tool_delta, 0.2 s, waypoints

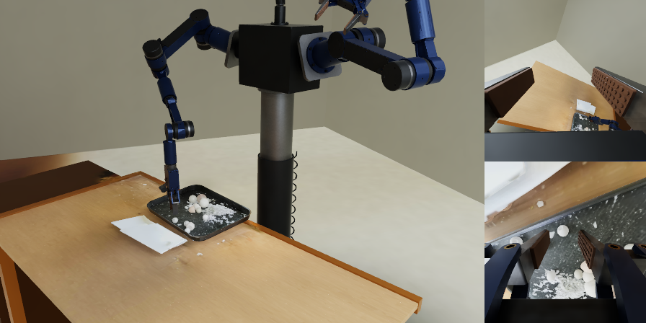R -278 777 1563, 1 100 -1, -36 2 93, 42. L 220 44 1119, -59 61 -53, -81 -38 45, 75. Base. Camera 846, 0 34 94, 100 0 0

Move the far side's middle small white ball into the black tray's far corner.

R500500503500500500501 B500500500
